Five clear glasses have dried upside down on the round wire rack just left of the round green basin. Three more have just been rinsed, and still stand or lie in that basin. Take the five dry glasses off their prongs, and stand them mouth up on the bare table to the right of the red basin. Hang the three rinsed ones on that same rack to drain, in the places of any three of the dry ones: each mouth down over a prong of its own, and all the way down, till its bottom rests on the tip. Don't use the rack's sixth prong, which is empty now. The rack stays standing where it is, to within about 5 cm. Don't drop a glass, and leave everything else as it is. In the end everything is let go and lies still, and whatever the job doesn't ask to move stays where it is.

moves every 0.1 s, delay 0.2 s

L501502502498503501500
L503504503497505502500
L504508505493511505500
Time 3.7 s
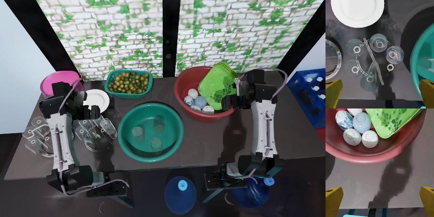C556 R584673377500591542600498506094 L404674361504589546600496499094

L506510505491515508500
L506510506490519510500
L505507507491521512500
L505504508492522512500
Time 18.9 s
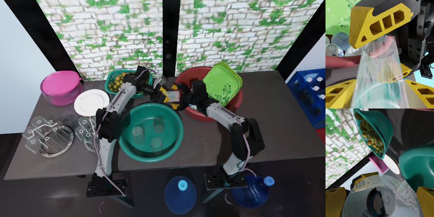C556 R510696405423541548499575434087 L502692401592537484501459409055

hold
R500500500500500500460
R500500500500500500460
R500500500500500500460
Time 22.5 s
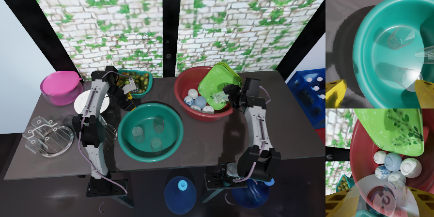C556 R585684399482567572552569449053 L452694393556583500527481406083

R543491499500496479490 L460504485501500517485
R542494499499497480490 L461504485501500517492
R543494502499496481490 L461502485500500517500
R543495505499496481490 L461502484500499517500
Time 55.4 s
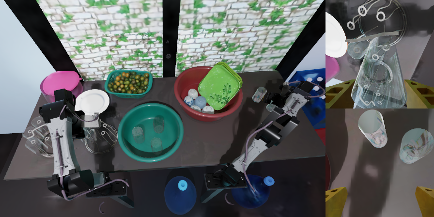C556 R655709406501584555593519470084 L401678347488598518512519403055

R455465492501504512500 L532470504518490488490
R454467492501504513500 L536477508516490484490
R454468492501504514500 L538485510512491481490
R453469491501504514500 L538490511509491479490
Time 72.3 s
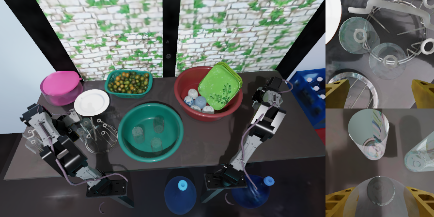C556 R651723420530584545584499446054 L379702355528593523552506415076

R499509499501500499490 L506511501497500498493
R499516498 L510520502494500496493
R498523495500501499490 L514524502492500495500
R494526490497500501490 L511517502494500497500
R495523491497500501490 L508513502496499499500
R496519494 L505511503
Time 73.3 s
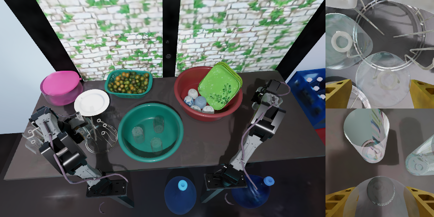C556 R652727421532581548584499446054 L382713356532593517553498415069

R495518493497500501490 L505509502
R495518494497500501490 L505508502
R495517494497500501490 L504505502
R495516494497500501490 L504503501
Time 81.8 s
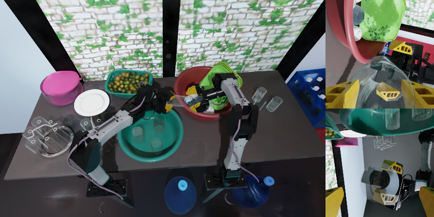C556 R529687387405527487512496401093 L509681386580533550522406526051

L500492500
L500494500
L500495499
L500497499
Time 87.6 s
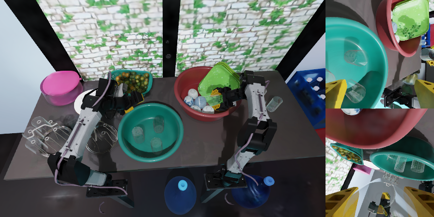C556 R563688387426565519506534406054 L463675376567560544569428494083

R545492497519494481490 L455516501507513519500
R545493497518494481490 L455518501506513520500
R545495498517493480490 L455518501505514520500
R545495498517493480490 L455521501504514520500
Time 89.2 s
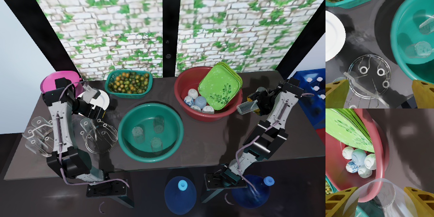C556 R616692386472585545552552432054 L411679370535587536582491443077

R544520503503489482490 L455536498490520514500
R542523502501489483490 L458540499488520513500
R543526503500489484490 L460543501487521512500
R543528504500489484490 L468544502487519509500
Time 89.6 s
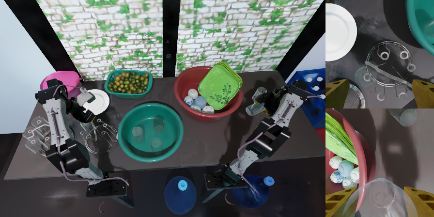C556 R629696388484586548566545440054 L398684370525592528571502430077

R543529504500488484490 L473542503488517508500
R540527503499489484490 L477539504489515506500
R539529504498489484490 L483532501490509503500
R539531505498489484490 L488526499491505501500
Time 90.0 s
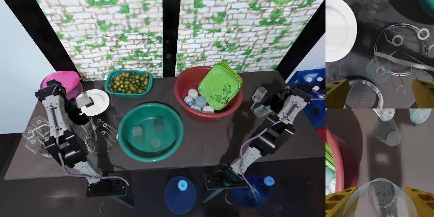C556 R642702391494587550578535448054 L390692372519597517556504417077

R538532504498489485490 L491521498493501500500
R536534504498489486490 L492519498494500499500
R533533504498489486490 L493519498493499498500
R528531504497490488490 L493519497493499498500
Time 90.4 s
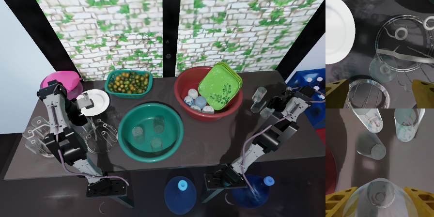C556 R654709394503586551588522457054 L388695373517598514549504413077

R523528502497492490490 L495517498494498498500
R520523503498493491490 L497511497496499499500
R517519504498493492490 L500507497
R514518503498494493490 L500506497
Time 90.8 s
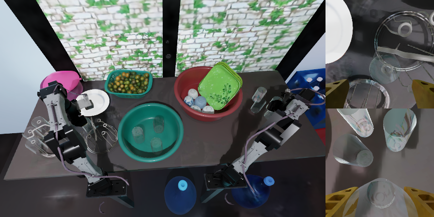C556 R661715397509585552593511465054 L386698373517598510550500413077

R514516503498495494490 L501506498
R513513503499496494490 L501505498
R512513503499496494490 L501504499
R513512503499497494490 L501502499
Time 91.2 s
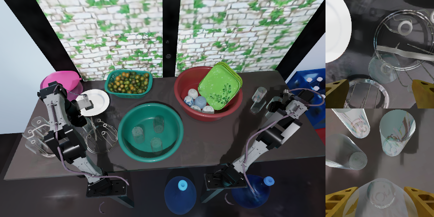C556 R663719399511584552595506471054 L386699373517598509550499413077

R511514502498497495490
R509514501498497497490
R508512500498498498490
R507508500
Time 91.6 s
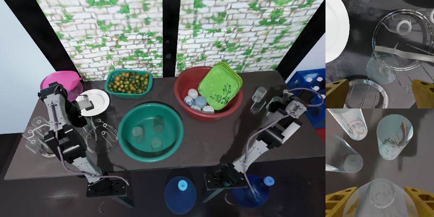C556 R665720401513584553596501474054 L386699372518598508550498413077

R507506500
R507505500
R507505500
R507504500
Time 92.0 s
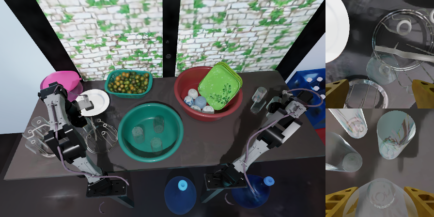C556 R665721401513584553597501475054 L386699372518598508550498413077

R506501500
R506497501
R504495501
R503495502
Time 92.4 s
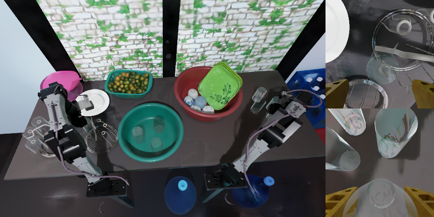C556 R666724400513585552597501475054 L386699372518598508550498413077

R502497501
R501497501
hold
hold
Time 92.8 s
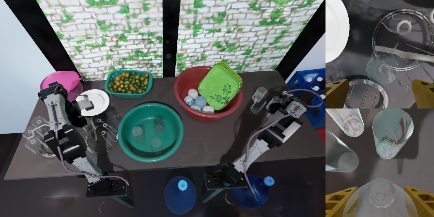C556 R667723401514584552597500475054 L386699372518598508550498413077

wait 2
R500508501501500500490 L502511499499500499500
R500514501 L503520498498501498500
R497521499501500501490 L504522496498501498500
R492526495499500504490 L504513498
R490528493497500505490 L503509499
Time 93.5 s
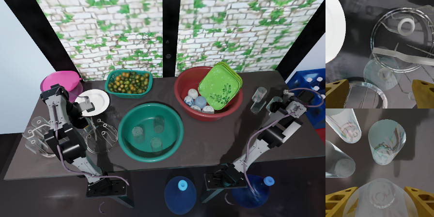C556 R669721403518581555597496475054 L386704372519598507550496413077

R491524494497500505490 L502507500500501499500
R491522495498500504490 L502507500
R491521494498500504490 L502506501
R490522494497500504490 L501507501
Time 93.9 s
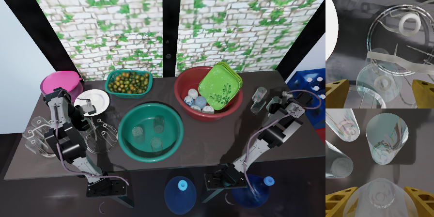C556 R669724402518581556597496475054 L386709372520598505550495413077

R491521494497500505490 L501507501
R491521494497500504490 L501508501
R491521494498500504490 L501507501
R491519494498500504490 L502504500
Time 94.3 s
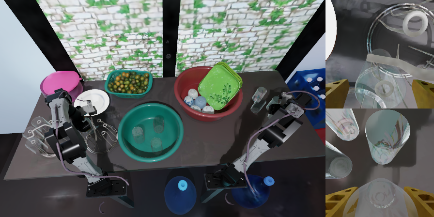C556 R669726402518581556597496475054 L386712372519598505550495413077

R491518494497500505490 L502501500
R491516494497500504490 L502501501
R491516494497500504490 L501500501
R491515494498500504490
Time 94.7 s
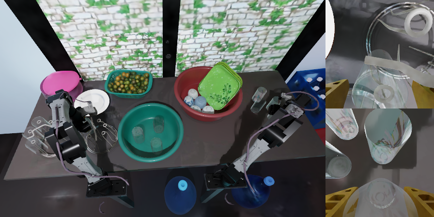C556 R669727402518581556597496475054 L386713372520598505550495413077

R491514494498500504490
R493512496498500504490
R496506498
R497504499
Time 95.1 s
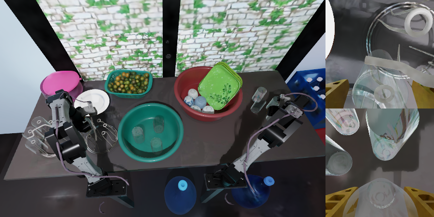C556 R668730401516582554597497475054 L386713372519598505549495413077

R497502499
R497502499
R497502499
R498501500
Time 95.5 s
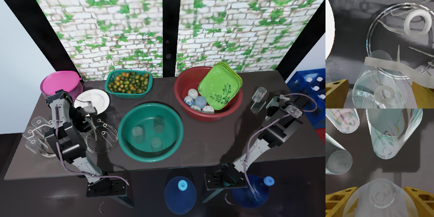C556 R668731401516583554597498475054 L386713372520598505549495413077

hold
hold
hold
hold
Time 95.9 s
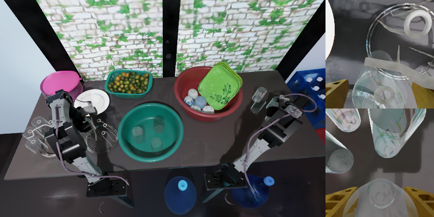C556 R667731401515583554597499475054 L386713372520598505549495413077

R500503500
R500506500
R500508500
R500500500
R500500500
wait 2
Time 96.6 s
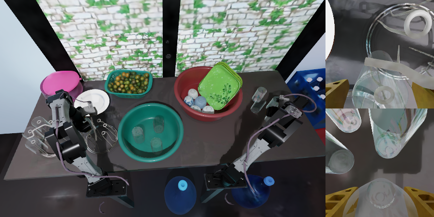C556 R667731401515583554597499475054 L386713372520598505549495413077

R501500500500500500531 L500500500499500500460
R501500500500500500531 L500500500499500500460
R501496500500500499524 L499499501500500500460
R501492499 L499498502500500501460
R501469493501500497500 L499481501503500501460
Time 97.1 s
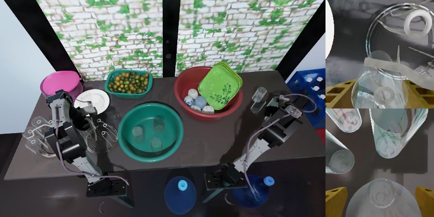C556 R667731401514583554597500475083 L387713372520598505549494413052

R501445488502500495500 L498465500506500501460
R494423487504503496500 L497443496511500501490
R500425496507502493500 L496452498512500502490
R493424497506504495500 L499442494515501502490
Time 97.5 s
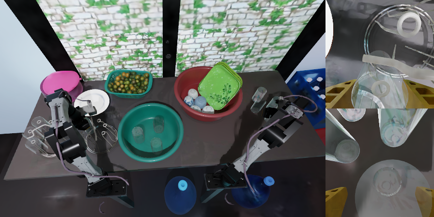C556 R663730397509586550597505474083 L387710371522598504549492413052

R476438495502507503500 L501435486517502501490
R462442494501510509500 L501425480521502501490
R461444499502511509500 L500427483523503506490
R462449502503511508500 L502434488522504509490
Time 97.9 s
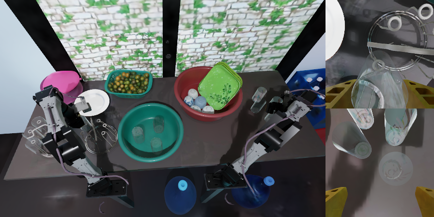C556 R658713392507587548595509469083 L385696367524596511550498413052

R467458501503510508500 L504444492520504510490
R465465500502510510500 L515451497519508509490
R462467500502509511500 L525453501519511509490
R468469502503507508500 L528459502517511508490
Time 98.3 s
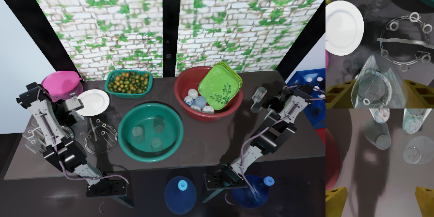C556 R645704390499589545589522459083 L384679364517594528548517414052

R467469503503507508500 L536466505516514505490
R463471502502507510500 L542473507515516502490
R467474502502505509500 L538479506513515500490
R465476502502505510500 L541484506512516498490
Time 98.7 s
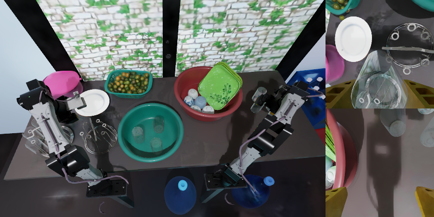C556 R633700388489590542581532451083 L391672365516591537537530412052

R462478501501506511500 L544488506511517496490
R465480501501505510500 L541491505510516496490
R462482499499505512500 L543492504510517495490
R458486497497505514500 L546492504510518494490
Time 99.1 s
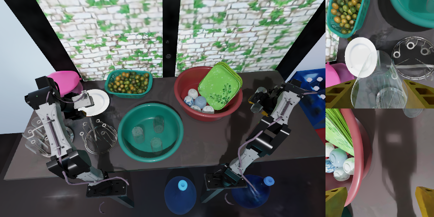C556 R622698388478589539573541445083 L402669369523588542523537410052

R462488499498504512500 L543492502509516494490
R460487499498504513500 L544492502510517493490
R456488496496504515500 L547493502510518493490
R461490496496503514500 L542492500509516493490
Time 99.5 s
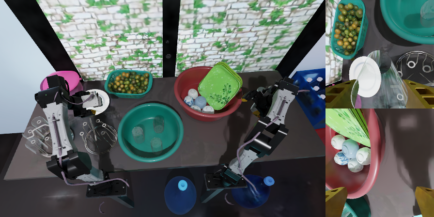C556 R611696387467587536563548440083 L413670373534584542510542410052

R459490497495503515511 L544493500509517492490
R457490497494503516511 L546494501510518492490
R461491497495503514505 L542494499508516492490
R461493498494503515500 L543496498507516491490
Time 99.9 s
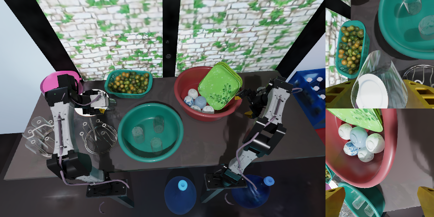C556 R599695387455584531553553434091 L424671376545579541498547412052

R459494497492503517500 L543498501507517491490
R454494498490502519500 L548500501507519490490
R452494499489502520500 L550500500507519490490
R453494500488502520500 L550502500506519489490
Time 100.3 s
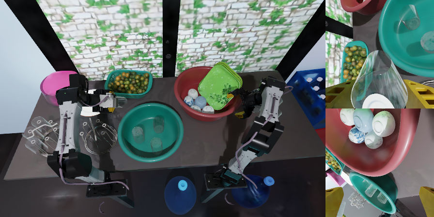C556 R587694386442577525542555428093 L436672379556574538487553416052

R453495500487501521500 L549502499506519489490
R453496501486501521500 L548502499506519489490
R453495502486500521500 L548501497506519489490
R453492503486500521500 L548502496506519489490
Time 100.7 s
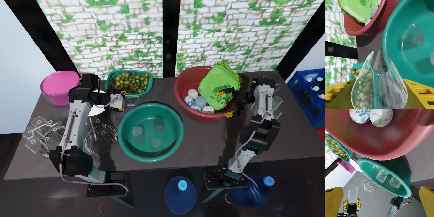C556 R573692386428567517531553421093 L450673382568566532476561424052

R454490505487499521500 L548501495506519489490
R454488506487498522500 L548501495506519489490
R455487508488498522500 L547501494506519489490
R456485510489498521500 L547502493506518490490
